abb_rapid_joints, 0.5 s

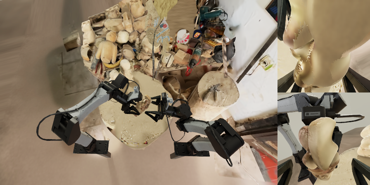R joints 35 78 15 74 -45 29, 192 -30 234, 16 98 13, 93 -10 -36, 97. L joints -34 88 69 -53 52 43, 185 24 204, -28 -76 -59, -94 9 34, 62. Camera -123 21 995, 46 0 -89, 2 -100 1
T_ROB_R: MoveAbsJ [34.9,77.9,14.8,74.4,-45.5,29.3], vmax, fine, tool0;
T_ROB_R: g_MoveTo 97.1;
T_ROB_L: MoveAbsJ [-34.4,87.5,68.8,-53.3,51.9,42.9], vmax, fine, tool0;
T_ROB_L: g_MoveTo 62.4;

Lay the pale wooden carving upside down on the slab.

T_ROB_R: MoveAbsJ [20.7,73.5,7.9,80.5,-60.6,35.2], vmax, fine, tool0;
T_ROB_R: g_MoveTo 97.8;
T_ROB_L: MoveAbsJ [-35.1,89.1,70.2,-55.5,44.9,43.5], vmax, fine, tool0;
T_ROB_L: g_MoveTo 50.9;
